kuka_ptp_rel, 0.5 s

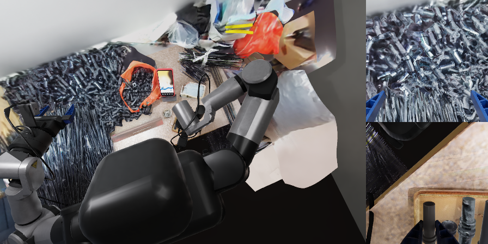R joints -81 -68 94 -145 114 -72 49, 190 -178 23, -3 -1 -100, 64 77 -3, 14. L joints -2 61 24 -132 -116 -70 -101, 436 310 232, 77 -24 -59, -29 -96 0, 102. Camera 102 -119 875, 15 -5 -99, -35 -94 -1

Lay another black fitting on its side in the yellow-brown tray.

R: PTP_REL {A1 -1.21, A2 -0.84, A3 -0.64, A4 -0.23, A5 -2.48, A6 0.14, A7 -1.08}
R: GRIP(17.2)
L: GRIP(102.2)
